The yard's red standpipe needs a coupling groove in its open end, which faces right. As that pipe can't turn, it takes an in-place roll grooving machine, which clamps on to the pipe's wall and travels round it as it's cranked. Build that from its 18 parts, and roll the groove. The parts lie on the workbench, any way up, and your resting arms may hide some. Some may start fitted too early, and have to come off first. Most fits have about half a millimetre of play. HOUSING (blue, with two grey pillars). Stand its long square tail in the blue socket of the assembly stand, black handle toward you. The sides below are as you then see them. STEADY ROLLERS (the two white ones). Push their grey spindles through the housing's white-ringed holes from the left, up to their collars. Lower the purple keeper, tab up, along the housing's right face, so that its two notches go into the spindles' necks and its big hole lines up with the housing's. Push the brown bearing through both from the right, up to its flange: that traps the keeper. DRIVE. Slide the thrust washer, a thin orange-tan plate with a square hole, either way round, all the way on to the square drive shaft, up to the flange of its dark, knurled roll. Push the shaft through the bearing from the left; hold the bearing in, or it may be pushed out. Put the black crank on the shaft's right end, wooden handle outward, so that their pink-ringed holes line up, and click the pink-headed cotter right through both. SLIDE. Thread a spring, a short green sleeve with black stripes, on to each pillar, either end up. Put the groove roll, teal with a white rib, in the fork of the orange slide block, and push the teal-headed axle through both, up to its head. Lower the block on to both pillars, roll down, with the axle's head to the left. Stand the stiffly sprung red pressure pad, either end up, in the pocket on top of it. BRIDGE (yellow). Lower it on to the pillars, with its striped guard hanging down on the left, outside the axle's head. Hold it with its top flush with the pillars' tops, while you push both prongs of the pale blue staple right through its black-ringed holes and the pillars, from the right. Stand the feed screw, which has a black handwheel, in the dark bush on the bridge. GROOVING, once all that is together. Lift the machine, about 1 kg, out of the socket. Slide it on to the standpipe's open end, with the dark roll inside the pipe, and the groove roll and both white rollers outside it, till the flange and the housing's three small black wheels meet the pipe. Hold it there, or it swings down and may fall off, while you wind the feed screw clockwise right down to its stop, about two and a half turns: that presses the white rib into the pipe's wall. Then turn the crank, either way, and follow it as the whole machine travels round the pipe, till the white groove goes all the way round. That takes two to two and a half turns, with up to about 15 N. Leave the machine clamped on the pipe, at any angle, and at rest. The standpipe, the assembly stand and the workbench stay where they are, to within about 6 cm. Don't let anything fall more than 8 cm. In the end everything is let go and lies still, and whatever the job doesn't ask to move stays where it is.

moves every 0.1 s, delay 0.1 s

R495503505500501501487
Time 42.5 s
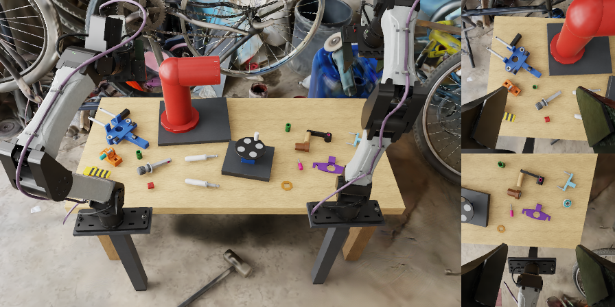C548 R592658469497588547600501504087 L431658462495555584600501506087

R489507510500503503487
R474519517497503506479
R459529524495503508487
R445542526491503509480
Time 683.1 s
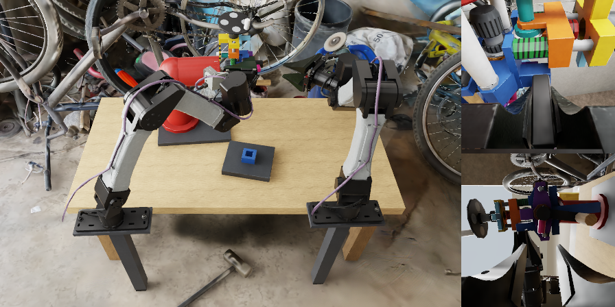C548 R546683503422501562501600500038 L514672502491489599506401489018

L499502500
L508503497501503501490
L512503496501505502490
L513503496501505501490
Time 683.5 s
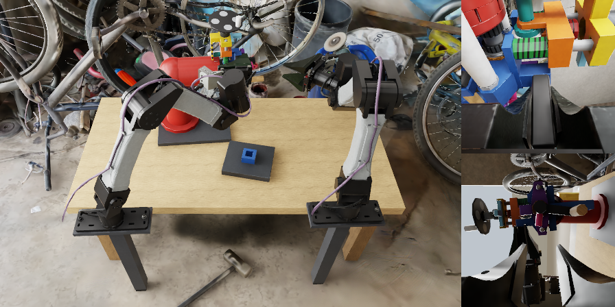C548 R546683503422501562501600500038 L512672502488489599506401489018

L513504497501505501490
L512503497501505501490
L510503498501505501490
L509503499501504501490
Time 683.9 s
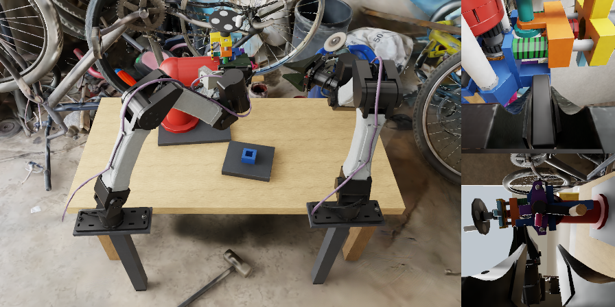C548 R546683503422501562501600500038 L512672502488488599507401489018

L508503499501504500490
L507503499
L506503499
L505503499
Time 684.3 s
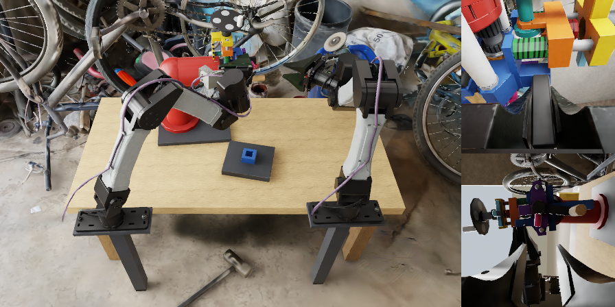C548 R546683503422501562501600500038 L513672502491488599507401488018

L503503500
L501504500
L500504500
L500504500
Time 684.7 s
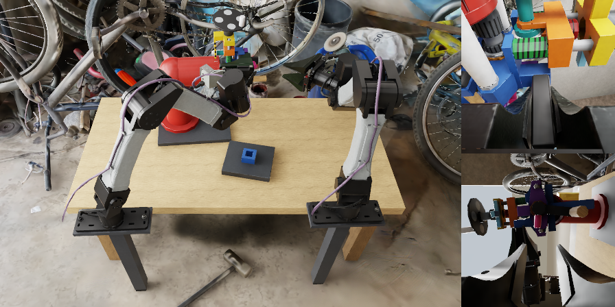C548 R546683503422501562501600500038 L514672502493487599507401488018

L497504500
L495505499499499500490
L491505499
L488505499
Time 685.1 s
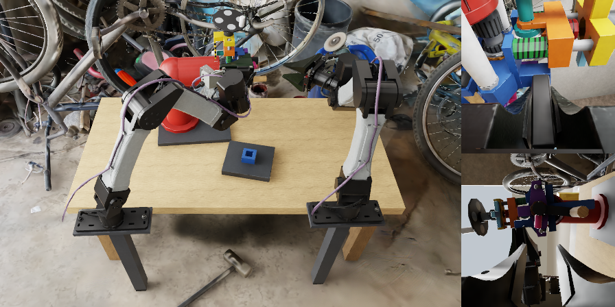C548 R546683503422501562501600500038 L514673501493488599507401488018

L485501500498498500490
L484499500498498500490
L485499500497497500490
L486499500497497501490
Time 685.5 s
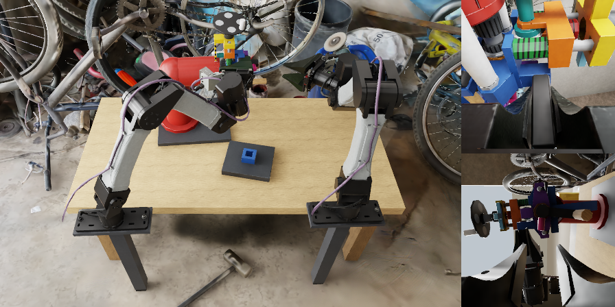C548 R546683503422501562501600500038 L514673501495487599507401487018

L486499501497496501490
L485499501497496501490
L485499501497496500490
L486499501497496501490
L486499501497496500490
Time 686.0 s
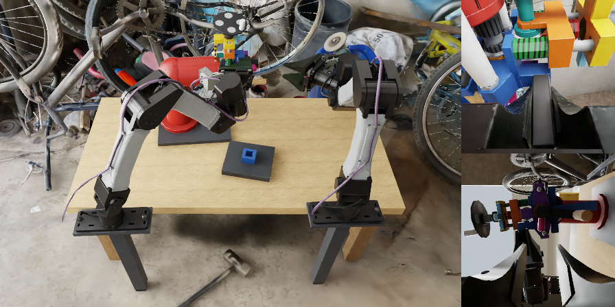C548 R546683503422501562501600500038 L514673500497486599506401487018

L487500502497495501490
L489500503497495501490
L490500504498495501490
L491500503499495500490
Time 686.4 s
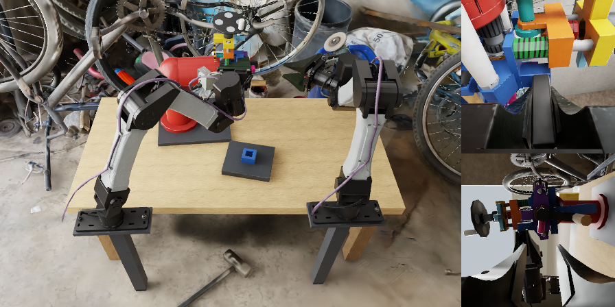C548 R546683503422501562501600500038 L513673500497489599507401489018

L492500503499495500490
L492500503500496499490
L492500503500496500490
L492499503500496500490
L493500503500496500490
L493499503500496499490
L493499503500496499490
L493499503500496499490
L494500502500496499490
L494500502500496499490
L494499502500496499490
L494499503500496499490
L494499503500496500490
L494499503500497500490
L494499502500496499490
L494499502499495499490
L495498503499493498490
L496497504500490497490
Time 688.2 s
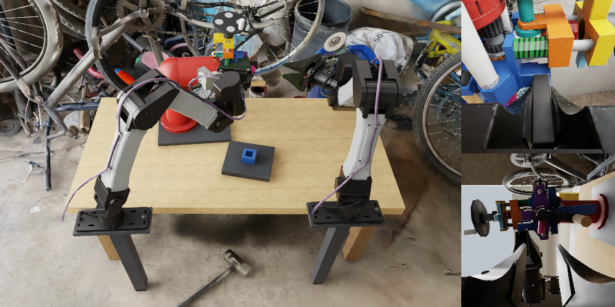C548 R546683503422501562501600500038 L512673500494489599507401489018

L499496506500490498490
L505496507500492499490
L513498505501499501490
L514497502503502502490
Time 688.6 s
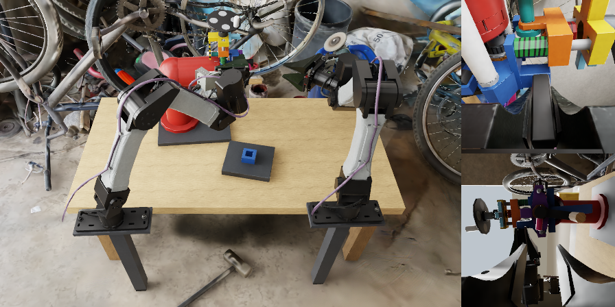C548 R546683503422501562501600500038 L509672501484491598507401492018

L515498500503506501490
L514497499503508501490
L513497499503507499490
L511497499503507498490
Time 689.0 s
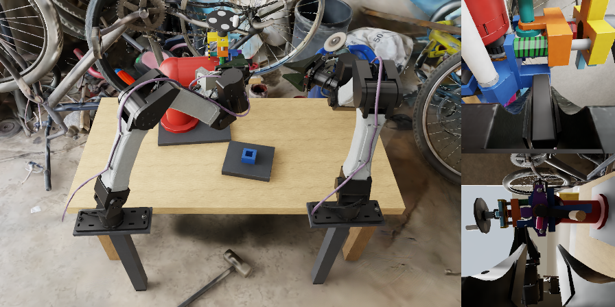C548 R546683503422501562501600500038 L508672501482491598507401492018

L514496499503507498490
L519495497504508499490
L521496497504509500490
L522496497504510500490
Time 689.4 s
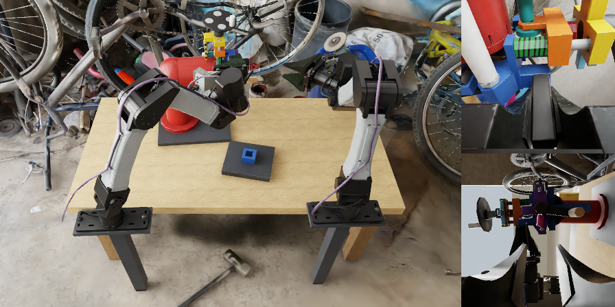C548 R546683503422501562501600500038 L506672502479491597507401493018

L522496497504510500490
L523496497504510501490
L523496497504510501490
L523496497504511501490
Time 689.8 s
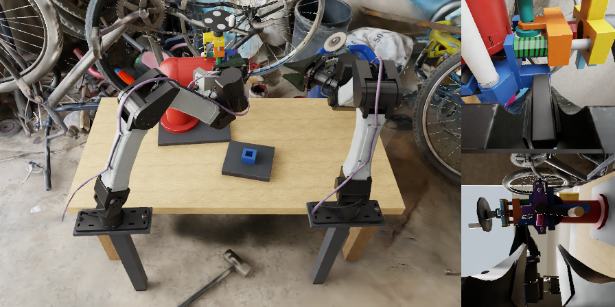C548 R546683503422501562501600500038 L506672502479491597507401493018

L522497498504510500490
L522497498504510500490
L522497498504510499490
L521496498503510499490
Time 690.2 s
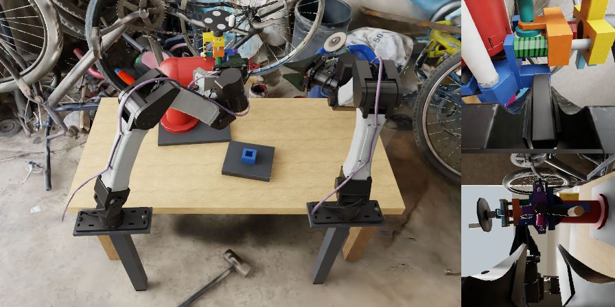C548 R546683503422501562501600500038 L506672502478490597508401492018

L519496499503510500490
L518496499502510500490
L518497499502509500490
L518497499502509500490
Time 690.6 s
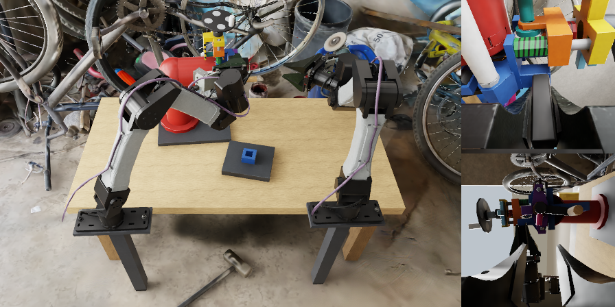C548 R546683503422501562501600500038 L506672502479490597507401491018

L516497499502509500490
L516498499502508500490
L516498499501508500490
L516497499502508500490
L516497499502509500490
L516498499502509500490
L516498499501509500490
L516497499502509500490
L516497499502509500490
L516497499502509500490
L514497498502509500490
L511497498502510499490
L510496498502509499490
L508497498502508499490
L507497498502508500490
L506497498502507501490
L506498498502508501490
L505498498501509502490
L504498497501509501490
L505499496501510501490
L505498495501510500490
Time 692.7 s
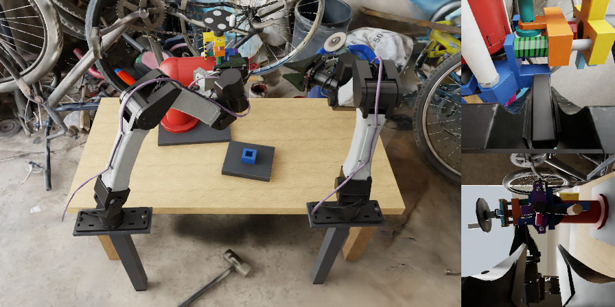C548 R546683503422501562501600500038 L506672502479490597507401491018

L504497495502510500490
L503497496501508500490
L504497496501508500490
L504497496501508500490
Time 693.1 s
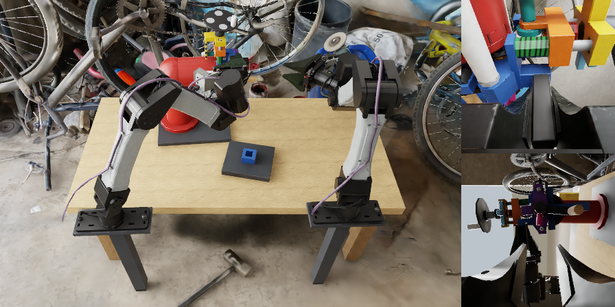C548 R546683503422501562501600500038 L507672502480489597507401491018

L504497496501508500490
L504497496501508500490
L504497496501508500490
L504497496501508500490
L504497496501508500490
L504497496501508500490
L504497496501508500490
L504497496501508500490
L504497496501508500490
L504497496501508500490
L504497496501508500490
L504497496501508500490
L501497496501508499490
L499497495501508497490
L495497495501507497490
L493497496501505497490
L492497497500503499490
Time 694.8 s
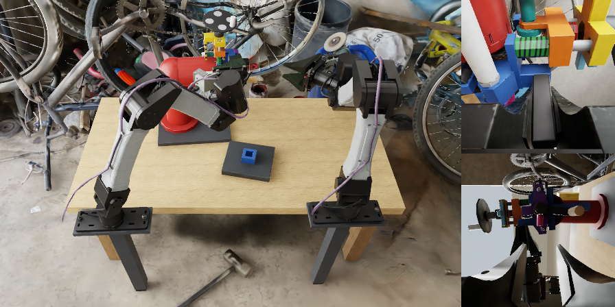C548 R546683503422501562501600500038 L507672502481489598505401490018

L490497498500501500490
L489497498
L488498498
L488498497500502500490
L488498497
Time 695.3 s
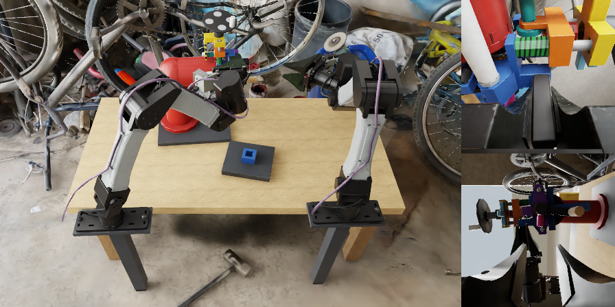C548 R546683503422501562501600500038 L506672501481489598505401490018

L488498497
L487497498
L487497498
L488497499
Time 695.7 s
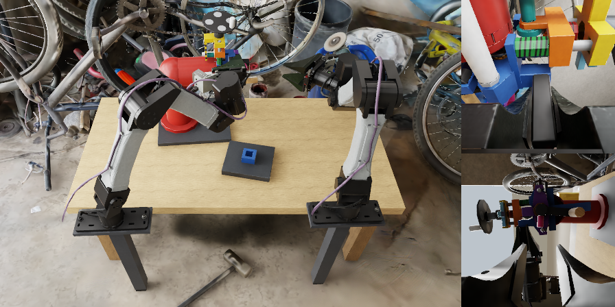C548 R546683503422501562501600500038 L507673501486488598504401489018

L488497500499497500490
L488498501498495500490
L489498501498495500490
L489498501499495500490
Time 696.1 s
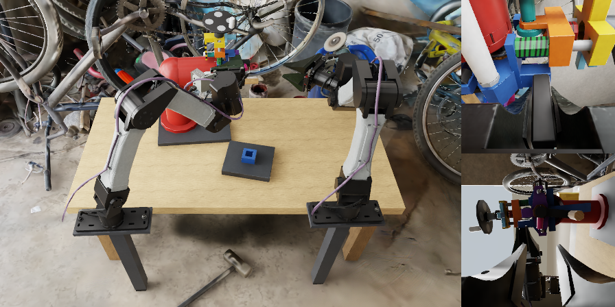C548 R546683503422501562501600500038 L506672501487489599504401490018

L490499501499495500490
L491499501500495500490
L493499500500496500490
L494499500500496500490
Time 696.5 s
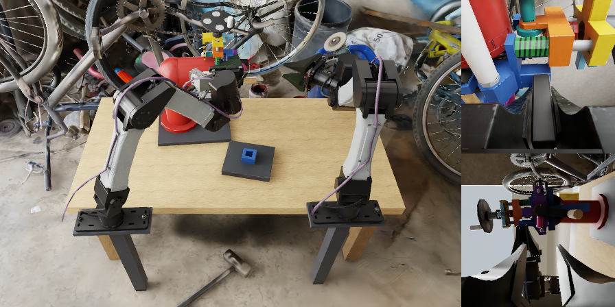C548 R546683503422501562501600500038 L505672501485489598504401490018

L495499500500497500490
L496498500
L497498500
L497498500
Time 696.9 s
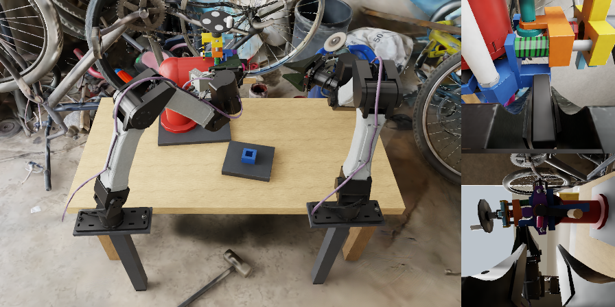C548 R546683503422501562501600500038 L505672501485490598505401490018

L498498500
L499498499
hold
hold
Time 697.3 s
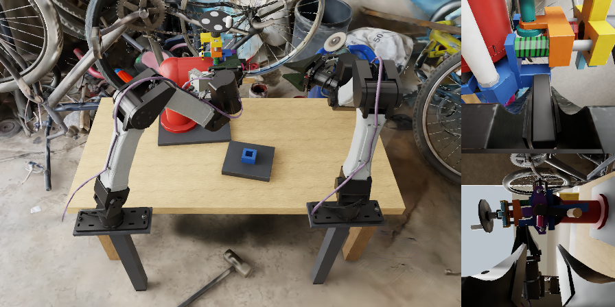C548 R546683503422501562501600500038 L503672501483490598505401490018

L502499499
L502499499
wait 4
R496501500501501496500 L497500500500499500490
R492503499501503492500 L493502501499498500490
R484495491507505484500 L490502501499496500490
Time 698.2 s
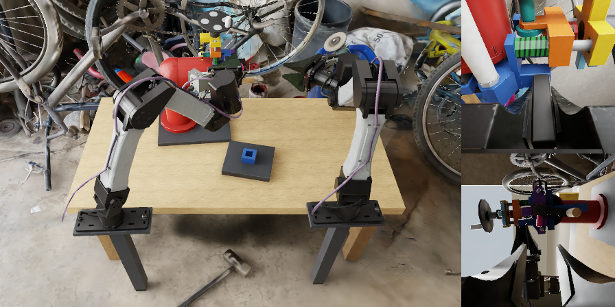C548 R546684503422502563503600500038 L503672501483490598505401490018

R475487483513506477500 L487503502498494501490
R468480476519505472500 L486505503498493502490
R469482475521506468500 L484506504498492502490
R472487480521507466500 L485506504498493503490
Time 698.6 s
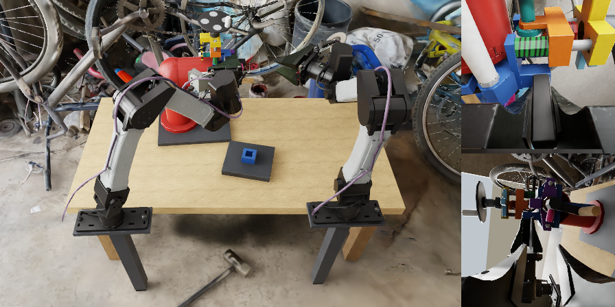C548 R533670493424505565528593525038 L503672501482490598506401490018

R475487486522508464500 L486506504498493503490
R476478493525507463500 L486506503498494502490
R476470496527506462500 L485506503498494501490
R478463499528505460500 L485506503498494501490
